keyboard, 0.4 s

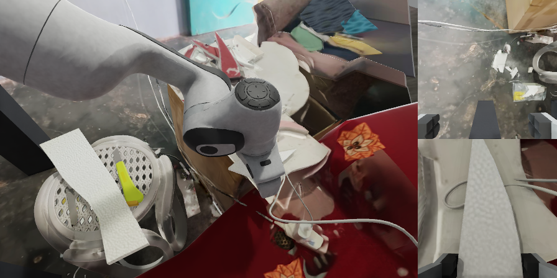R 118 483 300, 15 98 14, 27 9 -96, 54. L -588 181 759, -2 100 -2, 43 -1 -90, 78. Camera 492, 0 78 63, 100 0 0

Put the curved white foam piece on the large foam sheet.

R> x4
